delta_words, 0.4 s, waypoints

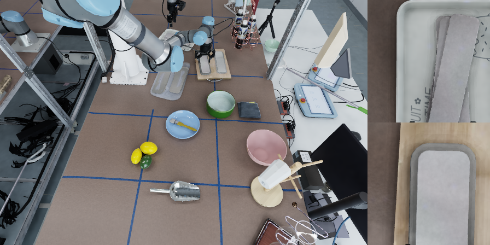R 150 976 1212, 0 100 0, 100 0 8, 75. L -87 882 1563, 0 100 0, -39 0 -92, 68. Camera 1007, 0 83 56, 100 0 0

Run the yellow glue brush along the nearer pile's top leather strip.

R left 2 down 3 tipaway 0 open 8 L right 0 tipaway 0 close 1
